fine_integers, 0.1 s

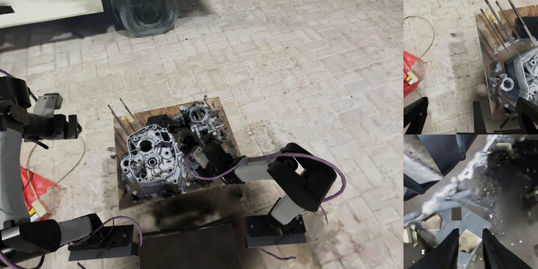R 239 -52 27, 38 51 -77, 79 -62 -2, 24. L 271 360 303, 46 1 -89, 2 -100 0, 90. Camera -118 -36 872, 52 -4 -85, -7 -100 0
23874,-5169,2695,-24286,-11751,-8592,2411,27134,35957,30300,-30479,-235,-7409,8960

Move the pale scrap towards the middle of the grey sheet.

24637,-4465,4090,-24018,-11613,-9316,2140,27129,35963,30307,-30478,-233,-7409,8960
